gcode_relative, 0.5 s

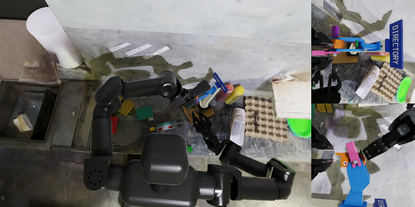R 374 -191 261, 87 50 -4, 50 -87 -1, 19. L 410 -164 354, 30 -46 -84, -85 -53 -1, 21. Camera 37 29 1284, 34 2 -94, 8 -100 1

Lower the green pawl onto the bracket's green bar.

T1 G91 G1 X0.0 Y0.0 Z0.0 A0.0 B0.0 C0.0 S19.7
T2 G91 G1 X-11.1 Y15.2 Z29.6 A0.0 B0.0 C0.1 S21.2
